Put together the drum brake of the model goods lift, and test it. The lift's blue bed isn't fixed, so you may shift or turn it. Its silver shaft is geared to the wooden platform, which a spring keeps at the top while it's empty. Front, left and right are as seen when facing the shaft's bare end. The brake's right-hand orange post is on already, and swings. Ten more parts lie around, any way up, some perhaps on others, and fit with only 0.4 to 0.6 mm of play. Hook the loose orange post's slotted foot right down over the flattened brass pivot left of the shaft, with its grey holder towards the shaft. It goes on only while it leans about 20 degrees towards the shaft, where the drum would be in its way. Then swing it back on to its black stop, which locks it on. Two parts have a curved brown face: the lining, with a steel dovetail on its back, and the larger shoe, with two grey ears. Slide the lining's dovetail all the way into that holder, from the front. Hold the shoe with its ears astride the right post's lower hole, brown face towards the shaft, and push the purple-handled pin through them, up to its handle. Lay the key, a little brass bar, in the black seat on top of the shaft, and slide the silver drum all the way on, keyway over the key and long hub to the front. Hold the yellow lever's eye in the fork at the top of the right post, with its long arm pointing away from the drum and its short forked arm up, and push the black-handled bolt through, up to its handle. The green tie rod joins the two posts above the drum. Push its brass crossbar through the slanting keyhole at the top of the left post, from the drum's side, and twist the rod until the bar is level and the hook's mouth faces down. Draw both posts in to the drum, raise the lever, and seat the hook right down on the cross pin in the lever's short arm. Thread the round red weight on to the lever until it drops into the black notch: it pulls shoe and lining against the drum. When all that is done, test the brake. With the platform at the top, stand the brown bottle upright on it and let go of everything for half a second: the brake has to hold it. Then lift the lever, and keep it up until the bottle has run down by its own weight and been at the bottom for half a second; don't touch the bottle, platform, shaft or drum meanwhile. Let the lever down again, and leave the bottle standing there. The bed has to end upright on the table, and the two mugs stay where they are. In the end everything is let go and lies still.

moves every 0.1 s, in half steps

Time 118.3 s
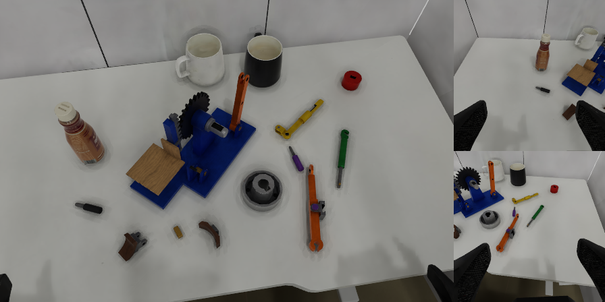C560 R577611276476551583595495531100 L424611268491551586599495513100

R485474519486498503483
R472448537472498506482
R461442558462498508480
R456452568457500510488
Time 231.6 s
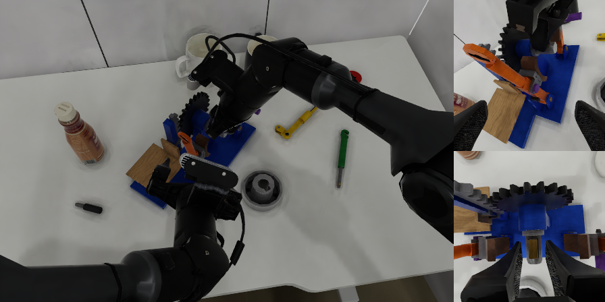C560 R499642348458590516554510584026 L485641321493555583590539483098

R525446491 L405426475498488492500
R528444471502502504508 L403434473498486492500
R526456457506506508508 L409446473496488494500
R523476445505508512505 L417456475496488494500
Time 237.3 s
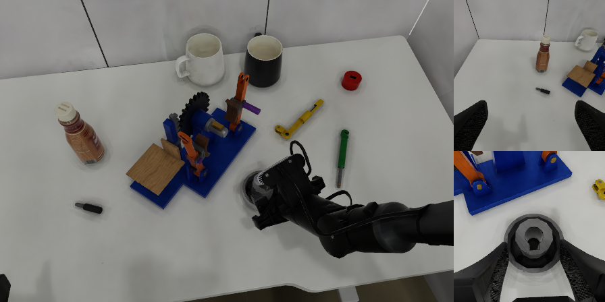C560 R523662322460571558582499557057 L424610268491550586599495513098

R487502523
R489498519
R489496521
R489498521
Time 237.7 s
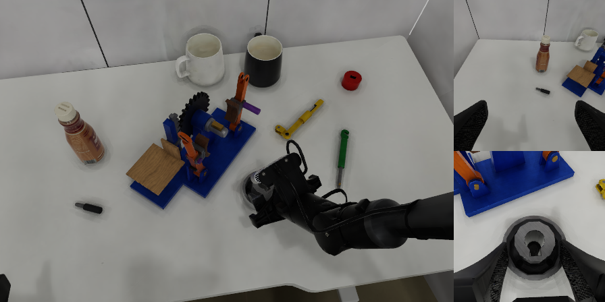C560 R522663323460571558582499557057 L424610268491550586599495513098

R489500523
R491496520
R491492516
R493490512
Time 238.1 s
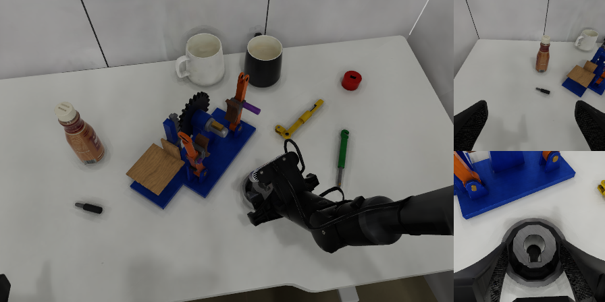C560 R521664324460571558582499557057 L424610268491550586599495513098

R493490512
R493490512
R493490512
R495492510
R498496506
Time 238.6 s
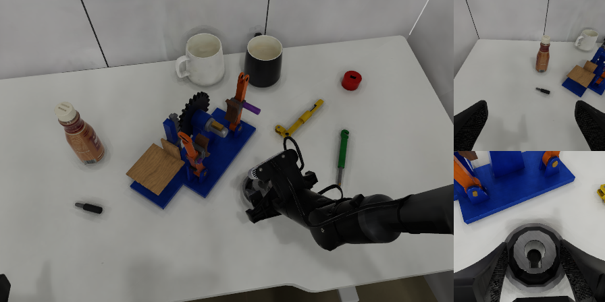C560 R521664325460570558582500557057 L424610268491550586599495513098

hold
hold
hold
hold
R500500500500500500460
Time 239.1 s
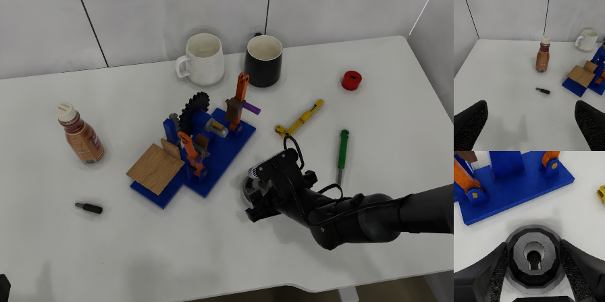C560 R520663326459570559582500557050 L424610268491550586599495513098

R500500500500500500460
R500500500500500500460
R500500500500500500460
R500500500500500500460
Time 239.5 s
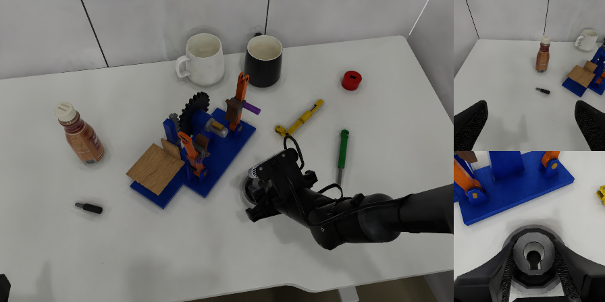C560 R520663326459570559582500557042 L424610268491550586599495513098

R500500500500500500460
R500484498
R500466498
R500450498
R498436500
R494446504
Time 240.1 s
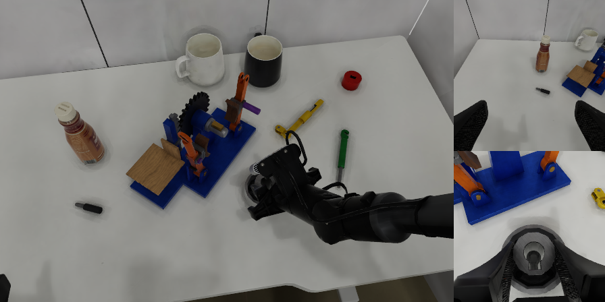C560 R522659325461572557582500557042 L424610268491550586599495513098

R492462504
R492476504
R492480502
R492480504
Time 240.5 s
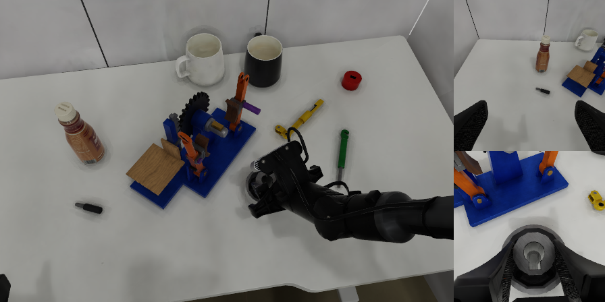C560 R522657325461572558583500556042 L424610268491550586599495513098

R492480504
R492482504
R496488502
R498494500
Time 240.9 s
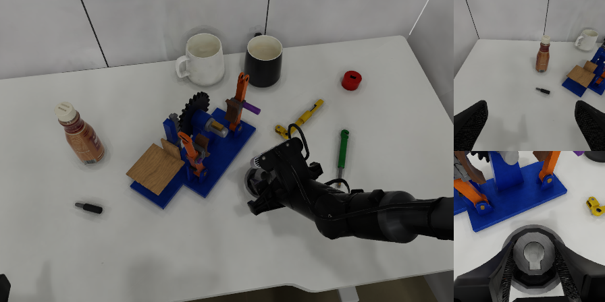C560 R521655326460570559583500556042 L424610268491550586599495513098

hold
hold
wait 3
R521492481492510508490 L523512511493504486500
R542484462483522517490 L549524523483508473500
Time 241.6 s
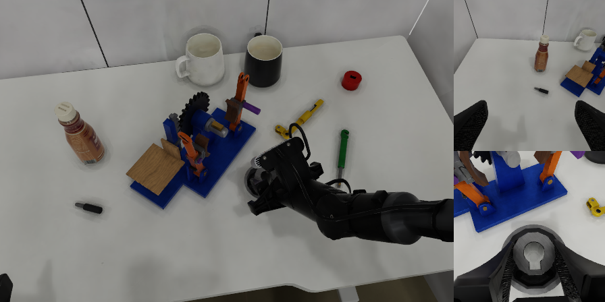C560 R521654325459570559583501556042 L425610268492550586599494513098

R555486453477532523490 L566522534476516465500
R557496451473536527490 L572514542474522463500
R550504457473538527490 L572502546474524463500
R546506462473538527490 L569488548476524465500
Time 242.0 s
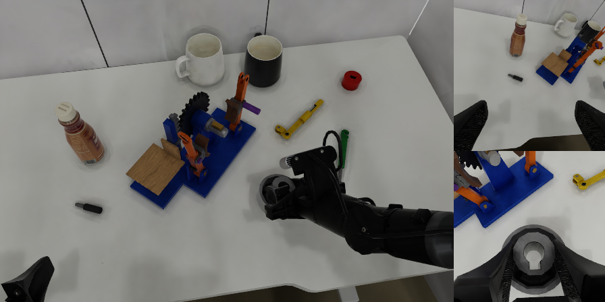C560 R528651317459571557590521539042 L437614275514563576596473505098

R540508470473538525490 L569482552478524465500
R535508474471538526490 L567482554476524465500
R531510478471538526490 L569486556474524465500
R527512479471538526490 L569486562474524465500
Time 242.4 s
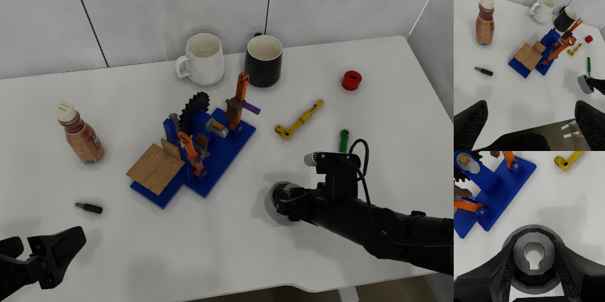C560 R533650313459572556591538517042 L448612283536569563589455498098

R521512483471538524490 L567488564474520465500
R519512485473538525490 L568490566476520465500
R515512489479528517490 L552494547483516475500
R513512491479526517490 L550498547483514477500
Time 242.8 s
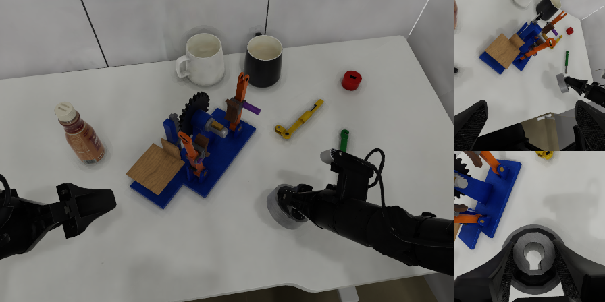C560 R534650311460574555586550496042 L457611293553568550580440497098

R511512491477526517490 L555502553479514475500
R508510492479524515490 L551504549481514477500
R506508494479526517490 L553510551481512477500
R502506496479526517490 L557516553479512477500
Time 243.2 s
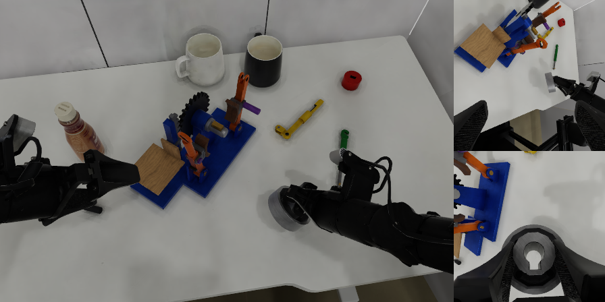C560 R535651310461575553580556479042 L465613301565566538571430501098

R500504498481524517490 L557514551481512477500
R498502500481522517490 L559522551481510477500
R496502504481522517490 L561528549479510479500
R494502504481524517490 L565534552477510479500
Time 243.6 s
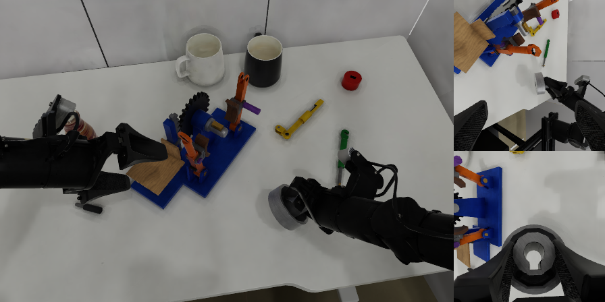C560 R534651310460576552571561465042 L474618310574562527562422507098

R494502502485516511490 L546522535485508485500
R494506500483518513490 L546526531487506485500
R494506502479518513490 L552534531485506485500
R492506502477522517490 L562544537481508483500
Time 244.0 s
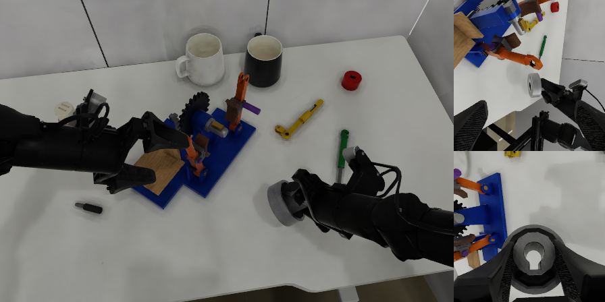C560 R533650311460575552562564455042 L481624316579558520556419514098

R494508500481518511490 L546532529485506487500
R492508502481516511490 L547534525487506487500
R490508503479518511490 L553540523485506487500
R490506505477520515490 L563552525481508485500
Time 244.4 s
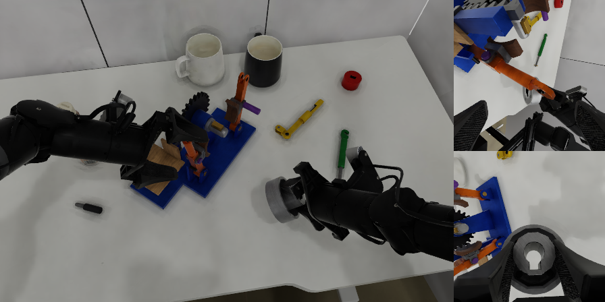C560 R532650312459575551553566446042 L487630320582555515552417520098

R492506502481514509490 L547536517487506489500
R490506503479518513490 L528516506494504494500
R488508507475524517490 L514500497
R485506513471532520490 L510494497
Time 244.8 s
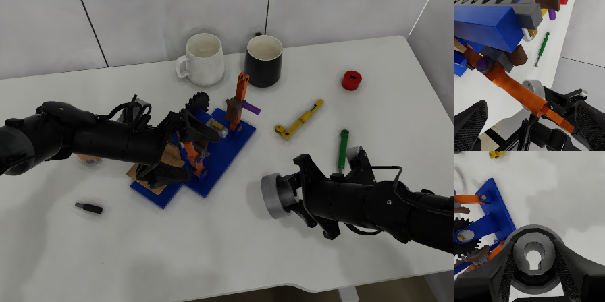C560 R530649313457576549541565435042 L492635323584553511549417525098

R483506515469534524490 L508496496
R483506517469534524490 L508496494
R481508519469534524490 L508496494
R481508521469536526490 L506498496
